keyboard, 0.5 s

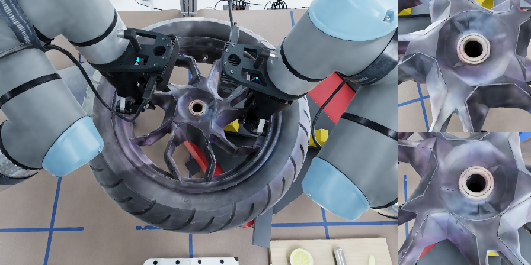R 99 489 207, -20 98 2, 14 1 99, 14. L -96 486 240, 20 98 -5, -25 0 -97, 14. Camera 794, 1 94 33, 100 -1 0

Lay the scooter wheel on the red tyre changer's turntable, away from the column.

R> d24 f5 s13 e4 x14 L> d27 f5 e4 x14
